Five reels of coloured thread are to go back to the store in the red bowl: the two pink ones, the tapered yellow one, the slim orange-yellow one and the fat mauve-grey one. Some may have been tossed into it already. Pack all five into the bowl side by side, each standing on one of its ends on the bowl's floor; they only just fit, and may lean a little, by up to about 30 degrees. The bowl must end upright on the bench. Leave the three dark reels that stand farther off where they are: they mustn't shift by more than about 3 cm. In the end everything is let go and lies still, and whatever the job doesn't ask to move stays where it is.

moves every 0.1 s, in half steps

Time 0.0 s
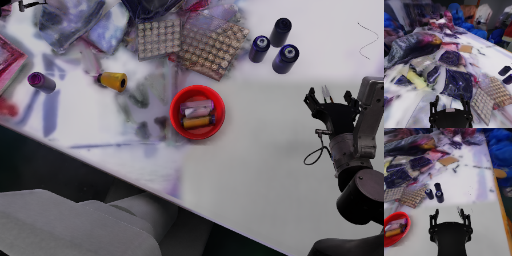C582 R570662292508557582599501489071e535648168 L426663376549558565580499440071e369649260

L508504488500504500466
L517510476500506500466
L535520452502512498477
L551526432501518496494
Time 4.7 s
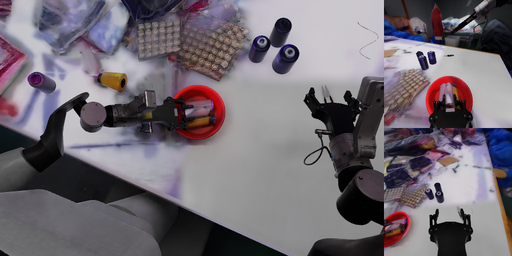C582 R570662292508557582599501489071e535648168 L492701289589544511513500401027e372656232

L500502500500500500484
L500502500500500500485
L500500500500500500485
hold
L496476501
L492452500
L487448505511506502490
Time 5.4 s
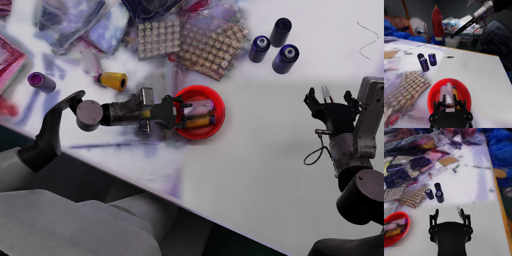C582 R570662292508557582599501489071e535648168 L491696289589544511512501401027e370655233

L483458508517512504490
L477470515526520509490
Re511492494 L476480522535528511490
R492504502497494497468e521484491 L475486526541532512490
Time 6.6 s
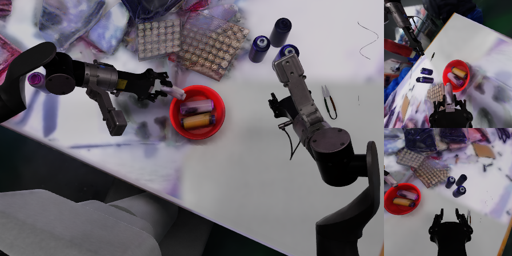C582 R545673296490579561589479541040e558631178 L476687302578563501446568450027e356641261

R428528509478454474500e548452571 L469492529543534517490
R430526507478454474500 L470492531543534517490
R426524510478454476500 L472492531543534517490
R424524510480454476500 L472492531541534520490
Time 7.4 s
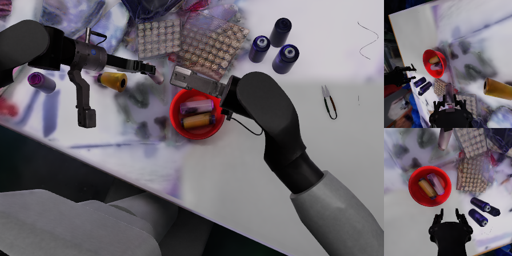C582 R514686296496597524533478592040e561620215 L464685314560580508422556527027e354631272

R418522499479456470500 L474492532537536521490
R420522499481458467500e447446626 L473492535538536523490
R421522496481460467500e431438625 L474490530538536523490
R436524499485468470500 L474490532536536523490
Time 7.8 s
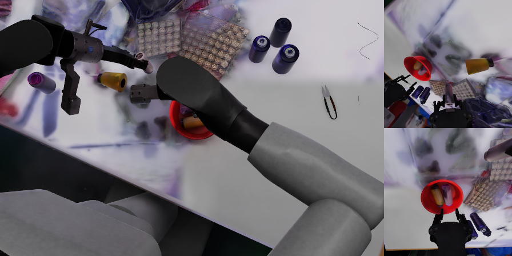C582 R497692295513599511501489599040e550611239 L458684321549586516427530561027e355627276

R445528500489476476500 L474490530534536525490
R460532496493484485500 L478490529531530522490
R473532500496492491500e459484536 L483490524527526519490e495462524
R487526499e474480524 L485494516517518515490e494460522
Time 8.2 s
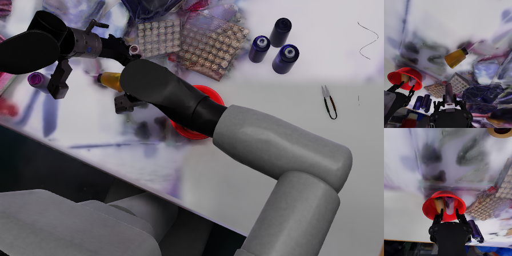C582 R489698294522597507490495599040e539609249 L454683326540588525439505579027e355622280

R497514505 L487494515512512510490
R500508500 L493496508507506505490
R499506496 L497500503
R500504498
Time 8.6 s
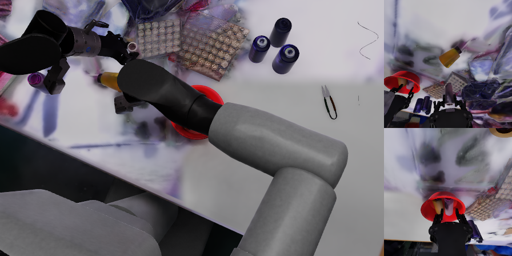C582 R489699295523597508490494599040e537608250 L453682327538588527442500582027e355620282

R500504498
R500504498
hold
hold
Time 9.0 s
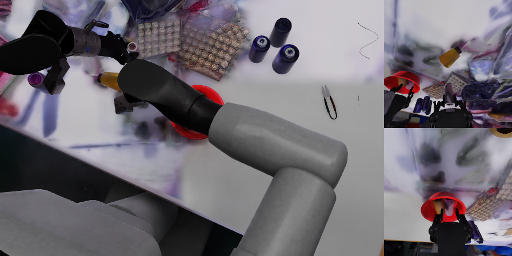C582 R489699294523597508490494599040e537608250 L453682327538588527442500582027e355620282

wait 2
R500506500
R498510500500498502500
R498512500
R500512502e492484510
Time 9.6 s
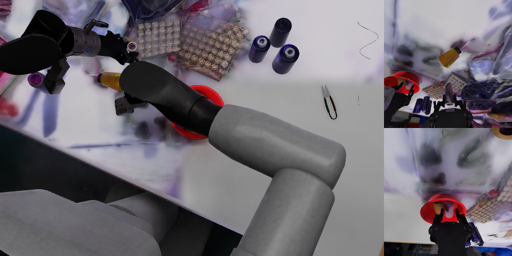C582 R488702294522597508489495599040e537609250 L453682327538588527442500582027e355620282

R501512504e490480512
R504506509
R501508504
R498512502
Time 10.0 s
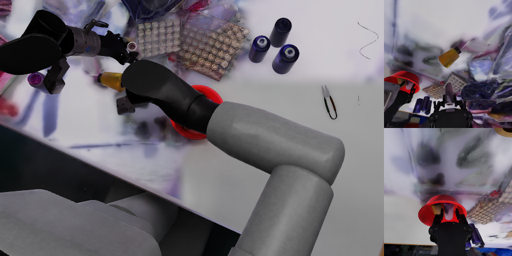C582 R489704295522597508489494599040e536607251 L453682327538588527442500582027e355620282

R498512500500498500500
R500512500e493490508
R502512502e493490508
R505506505
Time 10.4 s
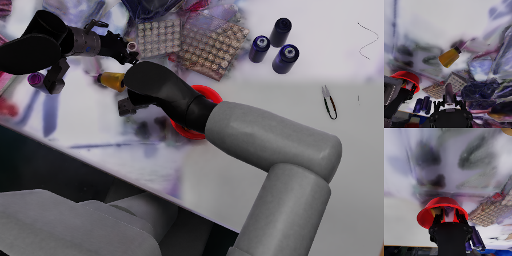C582 R489706295522597508489494599040e535607252 L453682327538588527442500582027e355620282

R505508503
R506510501
R508510500
R510512500
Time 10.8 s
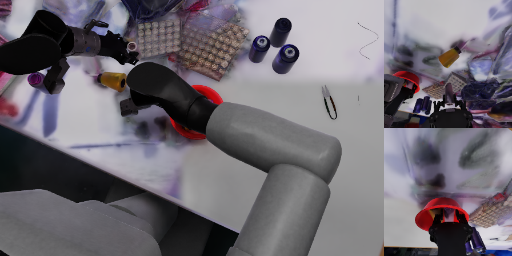C582 R490708295522597508488494599040e535608251 L453682327538588527442500582027e355620282

R508508500
R504502499
hold
hold
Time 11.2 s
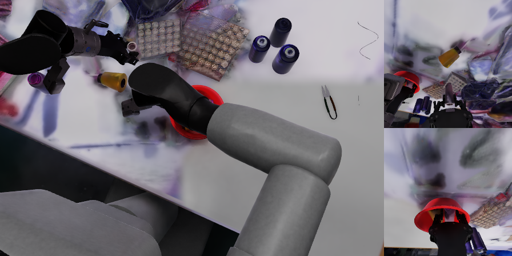C582 R490709295522597508488494599040e535608251 L453682327538588527442500582027e355620282

R502500502500500500478
R502500502500500500478
R502500502500500500486
R502500500500500500487
R500500500500500500487
hold
R500472498
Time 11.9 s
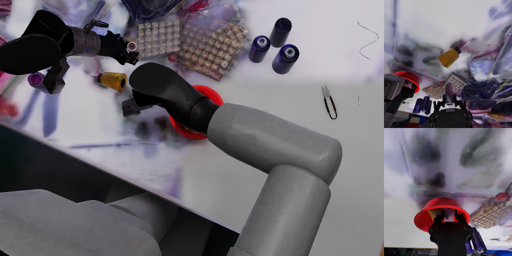C582 R491708295522597508488495599031e536608251 L453682327538588527442500582027e355620282

R500442498
R499432504503502503490
R498436509504504509490
R494444511506508519490
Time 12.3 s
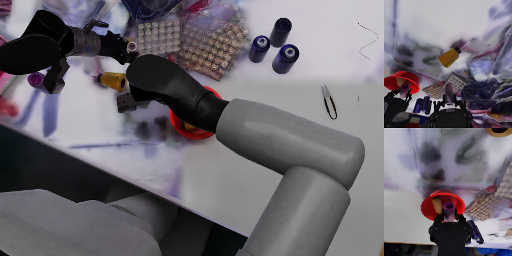C582 R490696295517598509491493599031e541602249 L453682327538588527442500582027e355620282

R492452518508514527490e549486469
R488462521512520536490e557510453
R489466527516522544490
R490472521514524548490
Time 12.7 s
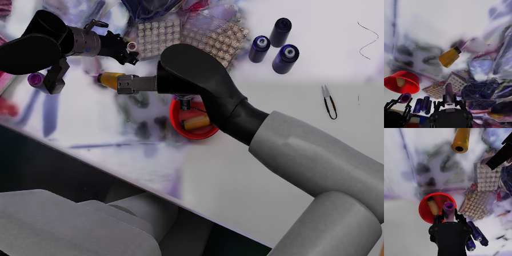C582 R488688300491598518508483598031e552605239 L453682327538588527442500582027e355620282

R494474518514526548490
R495476513514524548490
R500478510514524548490
R506482507515522550490
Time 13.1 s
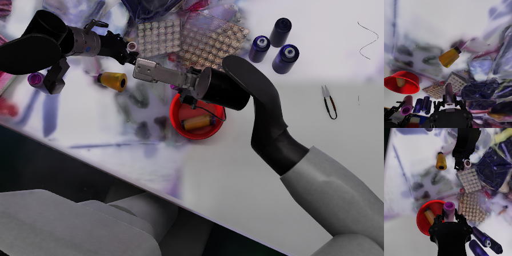C582 R486682304462586533531479593031e561615221 L453682327538588527442500582027e355620282

R511486504517522550490
R520490500516522548490
R522492495514520548490
R529496494514522548490
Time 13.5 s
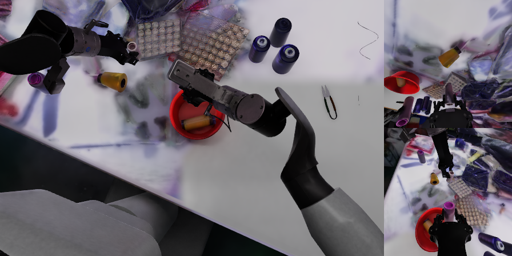C582 R489678305440562550552482584031e565620203 L453682327538588527442500582027e355620282

R533498493514522546490
R537504490514522544490
R537504490514522544490e488528443
R532516487510520537490e483530457
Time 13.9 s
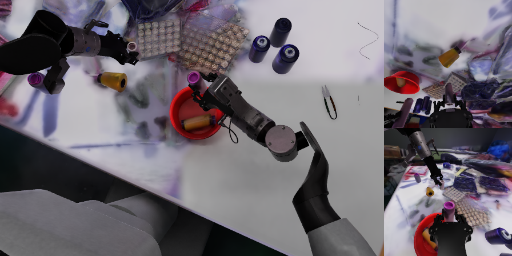C582 R496676304433534566568492573031e564624191 L453682327538588527442500582027e355620282

R524522487507516531490
R512524489505510522490
R504526491503506512490
R499520494499502506490
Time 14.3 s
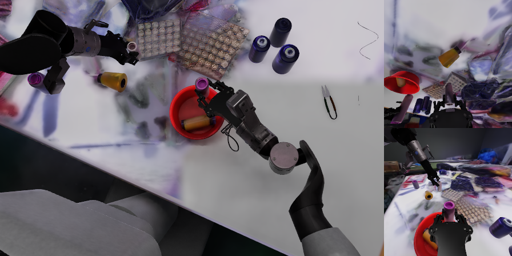C582 R499681302433523571573499569031e562628188 L453682327538588527442500582027e355620282

R497514497
R498506498
R496502499
R496500501
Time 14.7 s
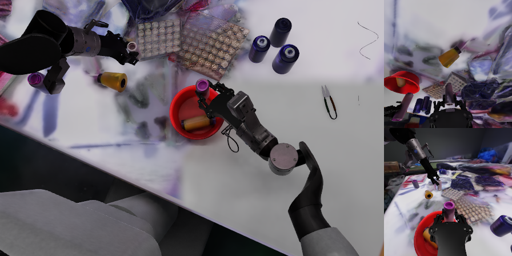C582 R499682302433523571573500568031e561629188 L453682327538588527442500582027e355620282

R496500501
hold
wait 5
R502504498
R503508493
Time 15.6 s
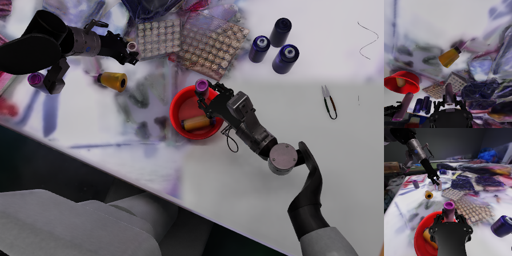C582 R499682302433522571573500569031e561629188 L453682327538588527442500582027e355620282

R503510493
R501512496
R501514496
R499512496
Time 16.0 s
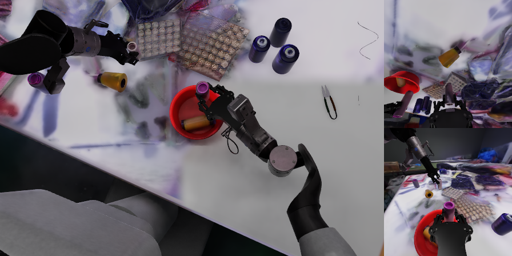C582 R499684301433522571573500568031e561630188 L453682327538588527442500582027e355620282

R499514496
R498514498
R498514498
R499512496
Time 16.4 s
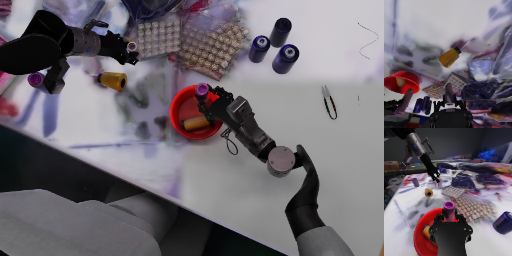C582 R499687301433522571573500568031e560631188 L453682327538588527442500582027e355620282

R499514496
R499514496
R497514497
R499514496
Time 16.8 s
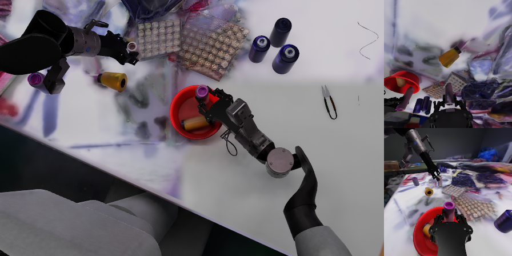C582 R499689300433522571573500569031e559632188 L453682327538588527442500582027e355620282

R499514496
R500514498
R498514498
R497514497
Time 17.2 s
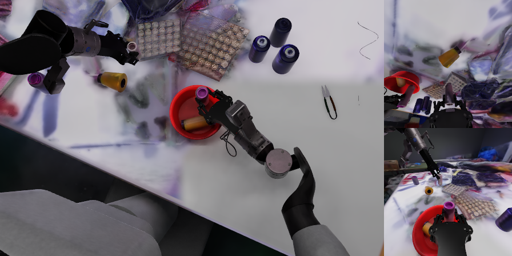C582 R499692300433522571573500568031e558633189 L453682327538588527442500582027e355620282

R499514496
R499514496
R499512496
R500514498
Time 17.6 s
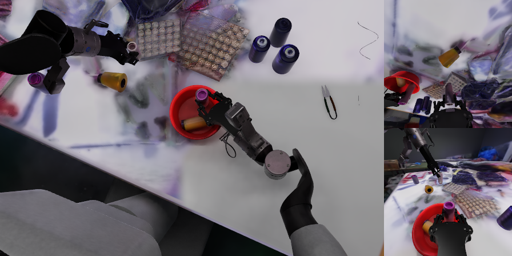C582 R498694299433522571573500568031e557634189 L453682327538588527442500582027e355620282

R500516498
R498512498
R498508498
R500508498
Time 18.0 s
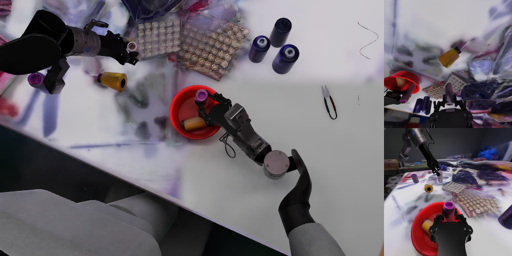C582 R498696299433522571573500568031e557635190 L453682327538588527442500582027e355620282

R500510498
R500512498
R500510500
R500514498
